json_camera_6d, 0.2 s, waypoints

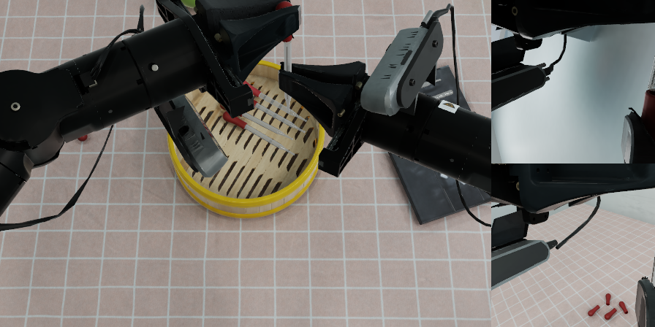R 45 -78 583, -86 -39 33, 51 -72 47, 5. L 27 -120 527, 89 -41 22, -46 -68 57, 10. Camera 865, -2 -35 -94
{"right": {"position": [0.045, -0.078, 0.583], "rotation": [-0.056, -0.573, -0.818, 0.510, -0.720, 0.469], "gripper": 0.005}, "left": {"position": [0.027, -0.120, 0.527], "rotation": [0.085, 0.610, 0.788, -0.457, -0.679, 0.574], "gripper": 0.010}}

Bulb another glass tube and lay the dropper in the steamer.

{"right": {"position": [0.045, -0.078, 0.583], "rotation": [-0.056, -0.573, -0.818, 0.510, -0.720, 0.470], "gripper": 0.000}, "left": {"position": [0.029, -0.116, 0.531], "rotation": [0.077, 0.611, 0.788, -0.461, -0.679, 0.572], "gripper": 0.000}}
